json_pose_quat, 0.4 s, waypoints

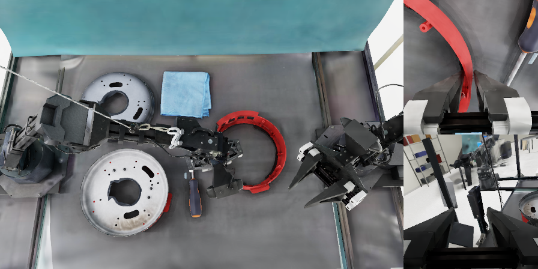R -158 -221 305, -54 84 4, 81 53 -26, 40. L -9 -62 27, 7 -3 -100, -26 96 -5, 10. Camera -263 -14 958, 34 -2 -94, -2 -100 1
{"right": {"position": [-0.158, -0.221, 0.305], "rotation": [0.673, -0.411, -0.557, -0.260], "gripper": 0.040}, "left": {"position": [-0.009, -0.062, 0.027], "rotation": [0.030, -0.134, 0.990, -0.021], "gripper": 0.010}}

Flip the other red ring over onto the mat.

{"right": {"rotation": [0.673, -0.410, -0.557, -0.261]}, "left": {"rotation": [0.029, -0.134, 0.990, -0.018], "gripper": 0.038}}
